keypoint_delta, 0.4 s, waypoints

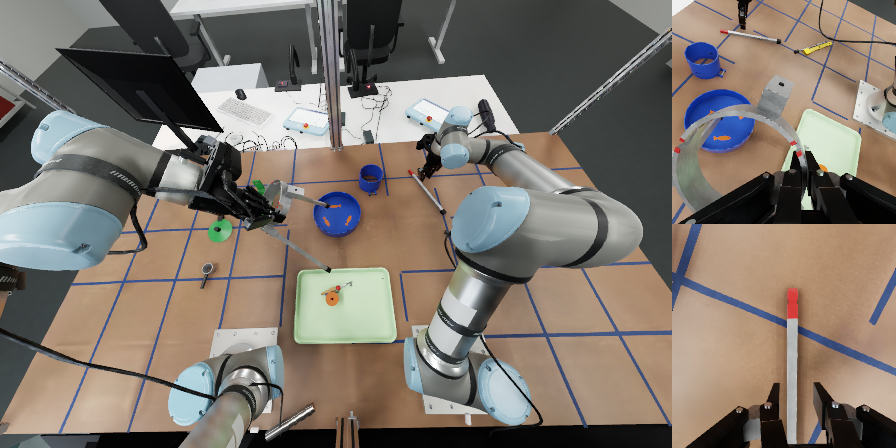R 386 750 569, 2 100 -1, 90 -1 43, 33. L -157 400 201, 64 77 2, 36 -28 -89, 6. Camera 813, -5 91 41, 100 5 0

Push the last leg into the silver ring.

R499549499503500503495500499 L500500500498501505502498494
